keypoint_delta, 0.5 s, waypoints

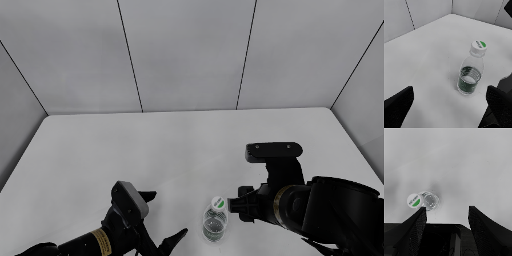R 126 393 189, -5 86 50, 100 2 6, 57. L -58 464 188, 66 49 57, 66 -1 -75, 99. Camera 636, 0 73 69, 100 0 0

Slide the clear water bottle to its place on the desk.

R433525487509498507500493508 L536593486509490475532488492
